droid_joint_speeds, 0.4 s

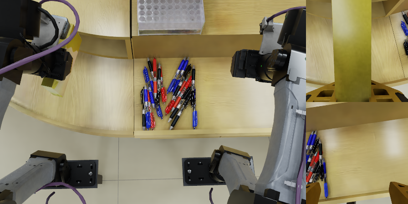R joints -18 64 67 -68 -5 -10, 237 -293 223, 42 -6 -90, -13 -99 0, 74. L joints -9 68 74 -72 3 5, 248 183 243, 39 -10 -91, -25 -97 0, 19. Camera -41 -25 837, 30 -2 -95, -2 -100 1

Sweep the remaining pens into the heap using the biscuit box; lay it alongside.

[0.00, 0.00, 0.00, 0.00, 0.00, 0.00, 0.20, -0.06, -0.07, -0.42, 0.35, -0.03, -0.06, 1.00]
